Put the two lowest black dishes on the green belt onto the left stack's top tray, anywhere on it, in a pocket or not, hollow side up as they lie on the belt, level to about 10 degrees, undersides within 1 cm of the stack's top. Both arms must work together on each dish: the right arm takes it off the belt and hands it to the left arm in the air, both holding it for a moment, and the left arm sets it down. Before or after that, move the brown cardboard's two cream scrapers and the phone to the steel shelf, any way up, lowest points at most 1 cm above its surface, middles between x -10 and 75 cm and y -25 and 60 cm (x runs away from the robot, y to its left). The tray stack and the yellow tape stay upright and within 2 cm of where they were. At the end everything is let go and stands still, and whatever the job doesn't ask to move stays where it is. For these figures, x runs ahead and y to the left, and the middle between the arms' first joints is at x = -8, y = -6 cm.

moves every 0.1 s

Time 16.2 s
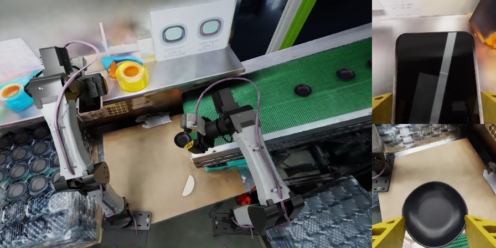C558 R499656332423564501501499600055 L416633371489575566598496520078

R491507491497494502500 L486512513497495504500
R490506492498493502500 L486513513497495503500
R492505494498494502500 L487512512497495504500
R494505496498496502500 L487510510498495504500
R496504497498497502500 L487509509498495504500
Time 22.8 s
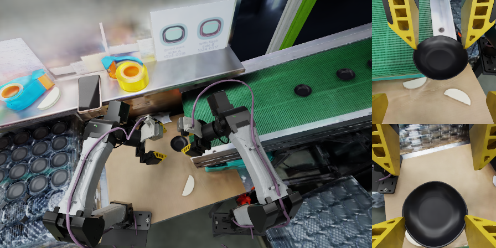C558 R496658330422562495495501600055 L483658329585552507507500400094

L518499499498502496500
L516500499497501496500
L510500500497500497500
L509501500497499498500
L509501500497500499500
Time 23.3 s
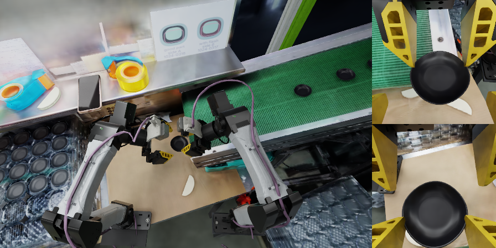C558 R496658330422562495495501600055 L488657329587549506506501400094

L509502499497500499500
L508504500497500500500
L508505501497499501500
L508505500497499501500
L505505500
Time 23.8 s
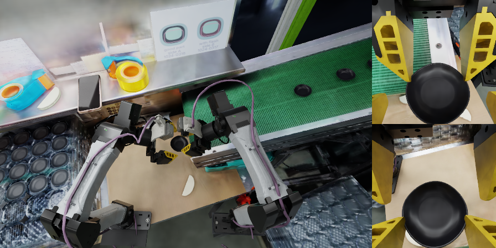C558 R496658330422562495495501600055 L492657329588548505506500400094

L502505501
L500504501
L500505500
L500505499
L500505499
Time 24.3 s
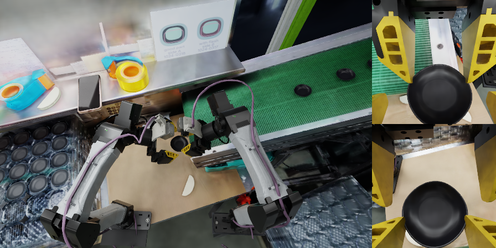C558 R496658330422562495495501600055 L492657330588548505507499400094

L500505499
L500504499
L500502499
hold
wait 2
L500501499499500500494
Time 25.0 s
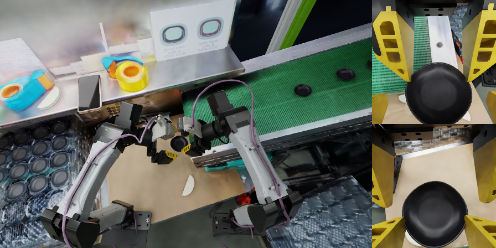C558 R496658330422562495495501600055 L492658329587549505507498400093

L500501500499500500494
L500501500500500500488
L500501500500500500488
L500501500500500500488
L500500500500500500488
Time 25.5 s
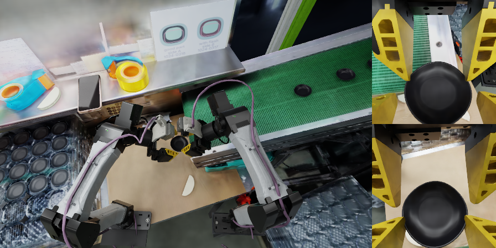C558 R496658330422562495495501600055 L492658329587549505507498400073

L500500500500500500488
L500500500500500500488
L500500500500500500488
L500500500500500500488
L500500501500500500488
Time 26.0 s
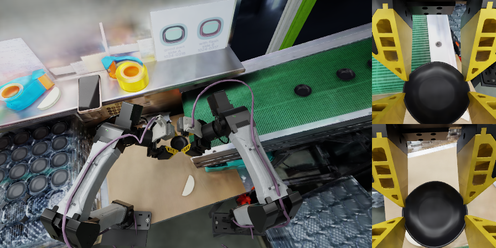C558 R496658330422562495495501600054 L492658329587549505507498400057

L500500501500500500488
L500500501500500500494
L500500501500500500494
L500500501500500500494
L500499501500500500504
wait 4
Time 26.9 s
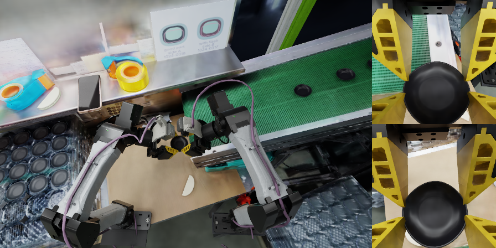C558 R496658330422562495495501600054 L492658329587549504507497400057

R500500499500499500524
R500499499500499500524
R500499499500500500515
L500497499
L500497499
L500497499
R511498502500499503500 L487500499501499500500
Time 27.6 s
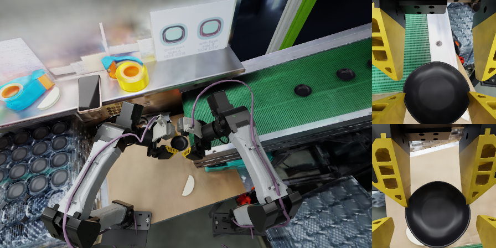C558 R496658329422562495495502600078 L492659329587549504507497400057

R523498502500499506500 L473504498501497501500
R529495505500501510500 L463510494500495501500
R528492505499502513500 L461513486500495500500
R523490502499502515500 L464517479500496499500
R523487505500505512500 L465521477499494499500
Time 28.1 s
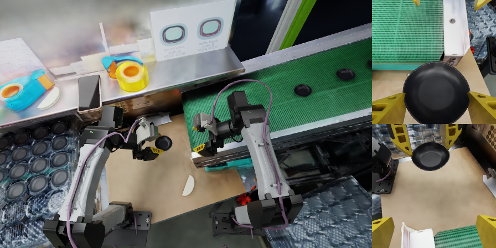C558 R507656333415553500500500600078 L476663330584552516520499402057

R525484509501508509500 L467523479499492499500
R525483511501510506500 L470521481499492498500
R527481514502512502500 L469516486499490497500
R529481517502514500500 L466511492500487497500
R524486514501512499500 L474508494500489496500
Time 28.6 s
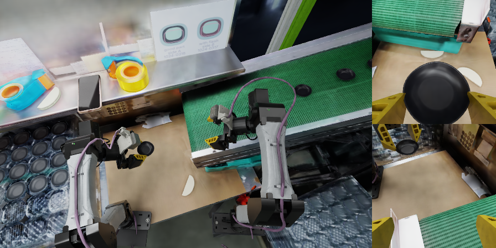C558 R517651339414550515515496599078 L461669329578554531538500407057

R527490514499513497500 L475504496500489496500
R530492516498515496500 L473500499500488496500
R530494516498515496500 L473499501500488495500
R534496517498516495500 L471498503500487495500
R537497518498516495500 L469496504501487495500
